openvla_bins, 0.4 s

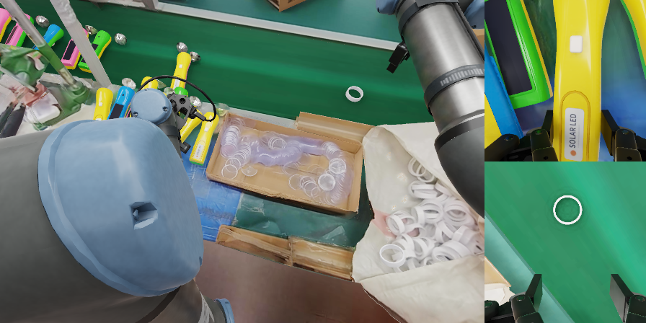R 438 -277 787, -1 43 90, 72 -62 30, 64. L -213 -55 845, -11 16 98, 83 56 0, 45. Camera 768, 1 -43 -90

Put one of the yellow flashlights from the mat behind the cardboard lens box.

128 128 128 128 128 128 188 131 105 80 128 128 127 16
